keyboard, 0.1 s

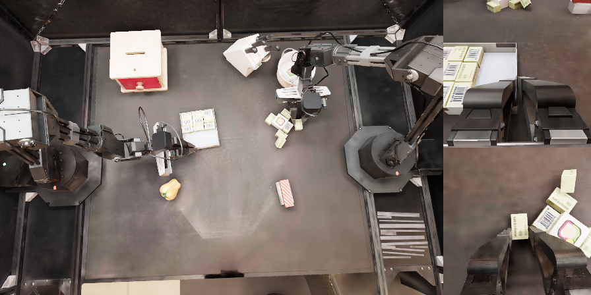R 242 898 285, 5 78 -62, -100 1 -7, 19. L -88 890 196, 90 42 13, 15 -1 -99, 1. Camera 917, 0 98 22, 100 0 0

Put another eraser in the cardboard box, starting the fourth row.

R> r11 i1 j1 x14 L> x1
